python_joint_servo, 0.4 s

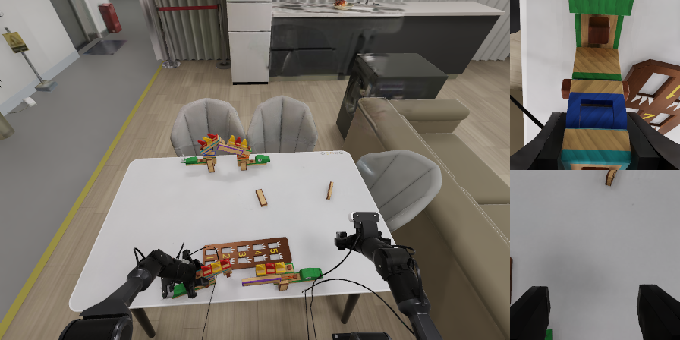R joints -3 55 -46 -1 43 1, 270 -303 234, 67 -4 -74, -5 -100 1, 60. L joints 1 83 -33 -44 45 -74, 226 186 71, 14 -48 -86, 96 28 -1, 31. Camera -68 23 907, 69 -3 -72, -5 -100 0
right.servo_j([-0.047, 0.953, -0.798, -0.010, 0.753, 0.011])
right.gripper.move(0.060)
left.servo_j([0.023, 1.452, -0.581, -0.776, 0.793, -1.293])
left.gripper.move(0.031)

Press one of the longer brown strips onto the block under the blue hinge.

right.gripper.move(0.061)
left.servo_j([0.031, 1.377, -0.648, -0.704, 0.903, -1.408])
left.gripper.move(0.000)
